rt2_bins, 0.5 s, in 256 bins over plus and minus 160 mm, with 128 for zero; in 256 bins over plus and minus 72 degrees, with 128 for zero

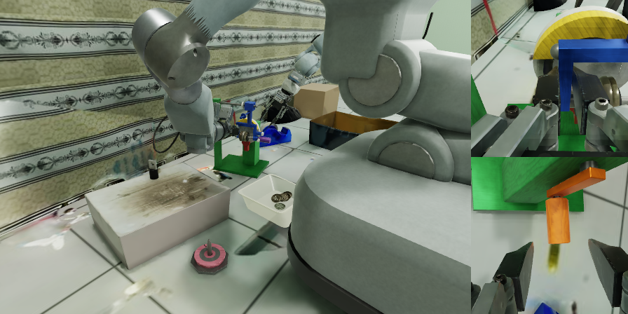R 471 -239 165, 32 49 -81, 81 30 50, 45. L 450 -47 189, 35 -91 -24, -93 -36 -1, 10. Camera -261 684 518, 64 -65 -40, -71 -70 0

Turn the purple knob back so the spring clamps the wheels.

0 128 128 128 128 128 128 142 130 128 127 128 128 128 255
